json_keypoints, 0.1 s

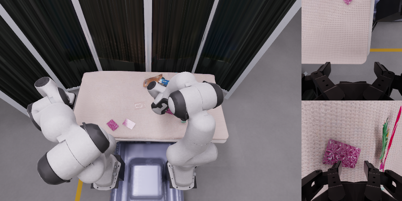R 404 -193 56, -3 -44 -90, -3 -90 44, 44. L 280 471 237, 0 0 -100, -100 -1 0, 85. Camera -194 -38 1204, 50 -1 -86, 0 -100 1
{"right": {"points": [407.3, -140.3, 163.3, 405.0, -164.6, 41.5, 403.1, -222.0, 69.9]}, "left": {"points": [280.4, 470.4, 356.5, 227.4, 470.3, 236.7, 332.4, 470.9, 236.3]}}

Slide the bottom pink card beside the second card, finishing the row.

{"right": {"points": [414.5, -162.9, 135.3, 414.5, -185.2, 13.1, 414.3, -243.2, 40.6]}, "left": {"points": [280.2, 470.2, 356.8, 227.1, 470.0, 237.0, 332.1, 470.7, 236.5]}}
